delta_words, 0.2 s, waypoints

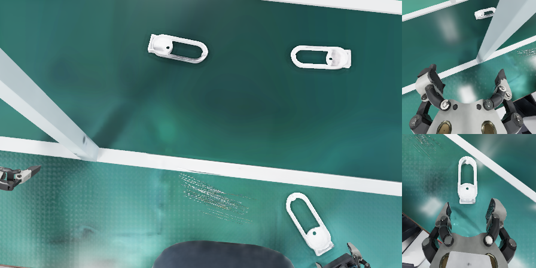R 330 1248 -10, -33 59 73, 86 -14 50, 86. L -413 1061 213, 38 61 70, 88 -1 -47, 121. Camera 1312, 0 97 23, 100 0 0

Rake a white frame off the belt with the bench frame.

R left 2 down 14 away 6 tipaway 1 close 1
